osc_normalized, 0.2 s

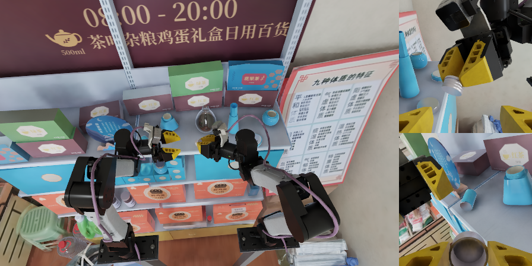R 309 -39 138, 49 86 -15, 79 -51 -34, 27. L 298 50 153, -1 -100 2, -100 1 3, 49. Camera -153 -19 867, 57 -2 -82, -7 -100 -3

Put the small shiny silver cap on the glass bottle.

[-0.009, 0.035, 0.021, 0.049, -0.010, 0.042, 1.00, -0.003, 0.000, -0.004, 0.000, 0.009, -0.007, -0.02]
